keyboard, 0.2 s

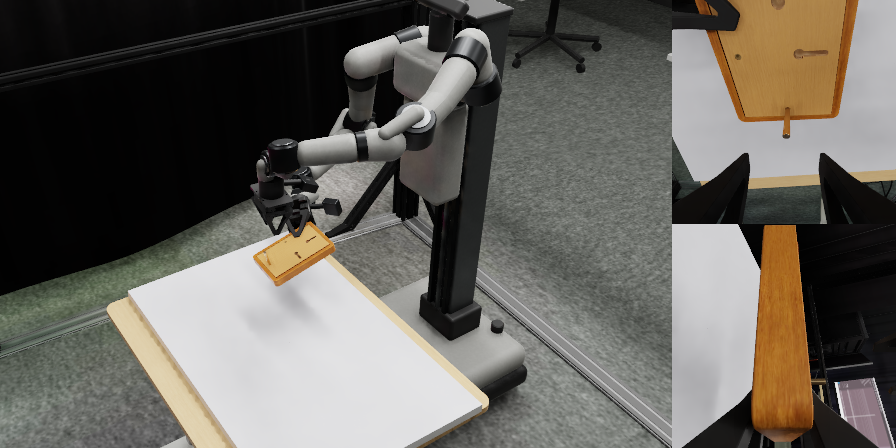R -93 1125 1587, 1 11 -99, -25 -96 -11, 20. L -147 1033 1504, -2 100 2, 45 3 -89, 45. Camera 1292, 0 56 83, 100 0 0

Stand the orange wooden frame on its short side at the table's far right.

R> a12 f1 i4 l7 x20 L> d6 r6 s6
